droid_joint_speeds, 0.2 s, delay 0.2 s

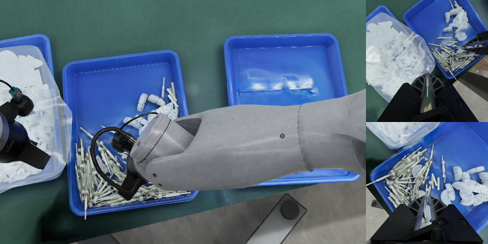R joints -23 -77 -25 -86 99 34 -30, 342 95 34, 19 28 -94, 83 -56 0, 7. L joints 7 -17 21 -111 -94 53 15, 348 269 134, 14 -9 -99, -52 -86 0, 3. Camera 105 15 887, 36 -2 -93, -5 -100 0

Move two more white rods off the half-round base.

[-0.01, 0.00, -0.01, -0.01, 0.00, 0.00, -0.01, 0.94, 0.00, 0.00, 0.00, 0.00, 0.00, 0.00, 0.00, 1.00]
